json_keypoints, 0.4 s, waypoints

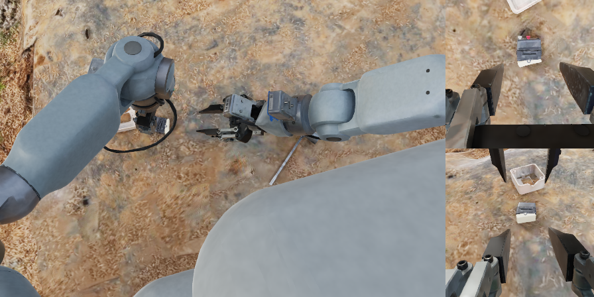R 376 22 87, 31 76 -57, 92 -38 0, 39. L 413 112 84, 0 0 -100, 87 -50 0, 55. Camera 86 60 1196, 20 -6 -98, -27 -96 0
{"right": {"points": [338.6, -69.4, 155.6, 348.5, 33.2, 87.4, 403.4, 10.6, 87.2]}, "left": {"points": [412.8, 111.7, 203.5, 445.4, 93.2, 83.5, 380.3, 130.6, 83.6]}}

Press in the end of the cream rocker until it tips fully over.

{"right": {"points": [338.5, -69.4, 155.6, 348.3, 33.3, 87.4, 403.4, 10.6, 87.2]}, "left": {"points": [413.0, 111.1, 205.4, 445.7, 91.9, 85.4, 379.7, 130.0, 85.4]}}
